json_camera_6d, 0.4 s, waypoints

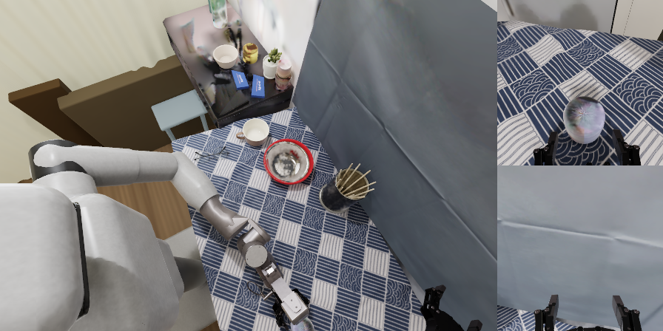R 423 289 474, 78 -38 50, 59 71 -39, 69. L 137 437 674, 46 86 22, -83 51 -22, 70. Camera 849, 0 -40 -92
{"right": {"position": [0.423, 0.289, 0.474], "rotation": [0.210, -0.599, -0.773, 0.592, 0.707, -0.388], "gripper": 0.069}, "left": {"position": [0.137, 0.437, 0.674], "rotation": [0.303, 0.079, -0.950, -0.832, 0.507, -0.224], "gripper": 0.070}}

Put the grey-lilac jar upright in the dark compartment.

{"right": {"position": [0.423, 0.289, 0.474], "rotation": [0.209, -0.601, -0.772, 0.593, 0.706, -0.389], "gripper": 0.070}, "left": {"position": [0.157, 0.474, 0.683], "rotation": [0.305, 0.080, -0.949, -0.832, 0.508, -0.225], "gripper": 0.070}}
